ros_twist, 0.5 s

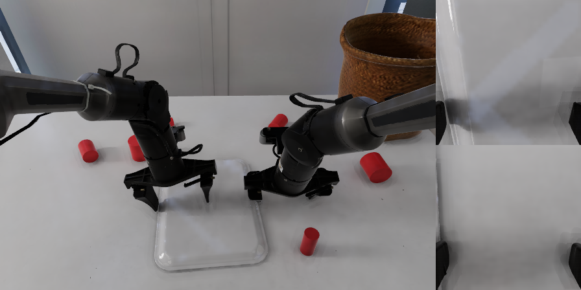R 392 -135 15, 36 0 -93, 5 -100 2, 99. L 366 66 25, -1 -17 -99, 6 -98 17, 100. Camera -3 -26 472, 77 4 -64, 3 -100 -2

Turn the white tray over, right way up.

right_twist: {linear: {x: -0.002, y: 0.000, z: 0.000}, angular: {x: 0.00, y: 0.00, z: 0.00}}
right_gripper: {position: 0.100}
left_twist: {linear: {x: 0.000, y: 0.002, z: 0.000}, angular: {x: 0.01, y: -0.05, z: 0.02}}
left_gripper: {position: 0.099}
